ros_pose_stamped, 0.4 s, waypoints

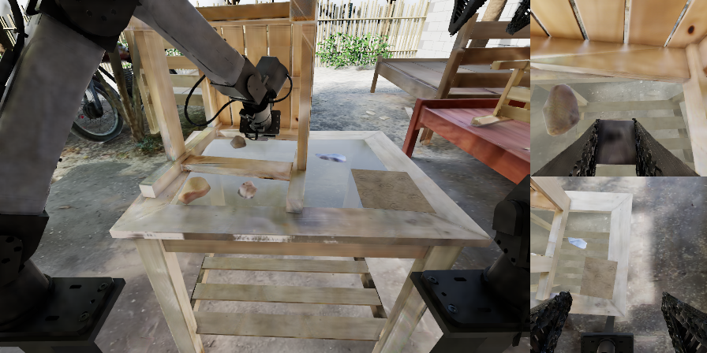R 273 -355 309, 45 1 -89, -1 -100 -1, 94. L 475 6 52, 74 -6 -67, -10 -99 -2, 33. Camera -172 2 304, 85 0 -52, -1 -100 -1
right_pose: {position: {x: 0.2726, y: -0.3552, z: 0.3090}, orientation: {x: -0.972, y: 0.007, z: -0.234, w: 0.005}}
right_gripper: {position: 0.0940}
left_pose: {position: {x: 0.4749, y: 0.0065, z: 0.0520}, orientation: {x: 0.913, y: -0.050, z: 0.404, w: 0.010}}
left_gripper: {position: 0.0334}

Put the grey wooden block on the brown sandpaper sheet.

right_pose: {position: {x: 0.2725, y: -0.3551, z: 0.3090}, orientation: {x: -0.972, y: 0.007, z: -0.234, w: 0.006}}
left_pose: {position: {x: 0.4638, y: 0.0027, z: 0.0850}, orientation: {x: 0.891, y: -0.068, z: 0.447, w: 0.040}}
left_gripper: {position: 0.0291}
